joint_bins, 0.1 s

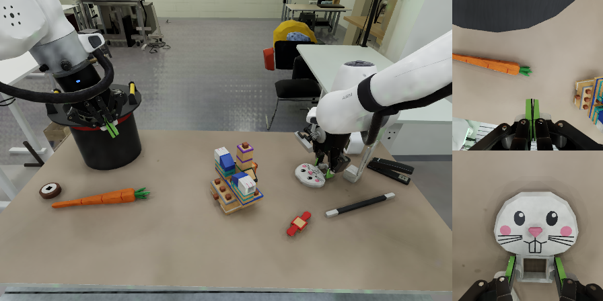R joints -3 10 13 -129 -3 138 -94, 529 -319 17, 0 -1 -100, 95 33 0, 48. L joints -25 -24 12 -135 -7 118 -37, 438 271 223, 7 -22 -97, 49 -84 23, 0. Camera -64 7 562, 78 -1 -62, -1 -100 1

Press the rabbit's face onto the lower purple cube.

128 127 128 131 129 124 127 25 128 128 128 128 128 128 128 0
